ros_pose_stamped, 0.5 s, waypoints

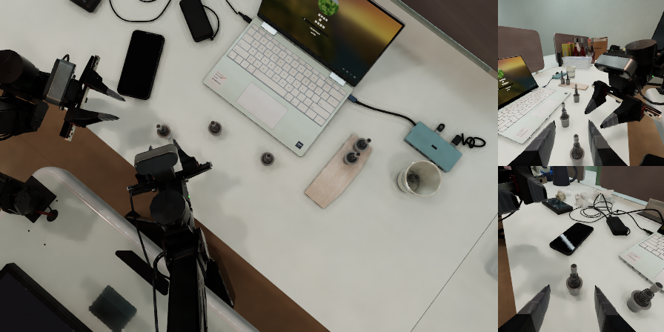R 290 113 103, 53 78 -33, 83 -56 1, 47. L 294 216 168, 37 -93 0, -93 -37 -1, 34. Camera 294 -110 889, 10 7 -99, 62 -78 0
right_pose: {position: {x: 0.2902, y: 0.1131, z: 0.1028}, orientation: {x: -0.720, y: -0.383, z: -0.512, w: 0.269}}
right_gripper: {position: 0.0467}
left_pose: {position: {x: 0.2939, y: 0.2161, z: 0.1680}, orientation: {x: 0.583, y: -0.398, z: 0.589, w: 0.394}}
left_gripper: {position: 0.0340}

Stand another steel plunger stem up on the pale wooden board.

right_pose: {position: {x: 0.3190, y: 0.1569, z: 0.0160}, orientation: {x: -0.720, y: -0.381, z: -0.513, w: 0.271}}
right_gripper: {position: 0.0472}
left_pose: {position: {x: 0.2939, y: 0.2160, z: 0.1680}, orientation: {x: 0.583, y: -0.398, z: 0.589, w: 0.394}}
left_gripper: {position: 0.0347}
